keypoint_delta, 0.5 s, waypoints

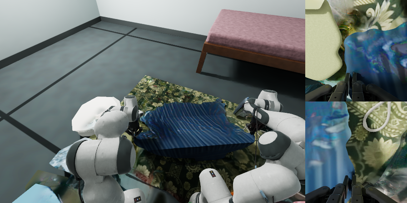R 747 935 502, 5 95 -32, 100 -5 0, 10. L -144 963 486, 2 95 -32, 99 2 10, 9. Camera 1128, -1 75 66, 100 1 0

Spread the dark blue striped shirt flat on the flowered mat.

R500509523510501504490503504 L500509523491502503509502505
